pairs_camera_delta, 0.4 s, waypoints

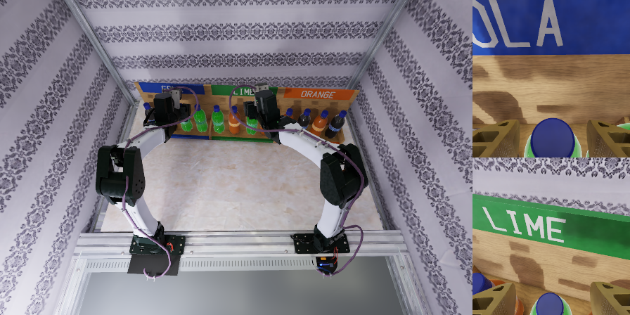R 77 -224 851, -18 -58 79, 98 -18 10, 52. L -244 -224 913, 7 -55 83, 100 6 -5, 47. Camera 848, -1 -49 -87

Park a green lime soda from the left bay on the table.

R: position x=+27 y=+58 z=-35 rotation rx=-0.1 ry=+2.1 rz=+0.9 grip=+7 | L: position x=+0 y=-2 z=-1 rotation rx=+0.4 ry=+0.0 rz=+0.0 grip=-47
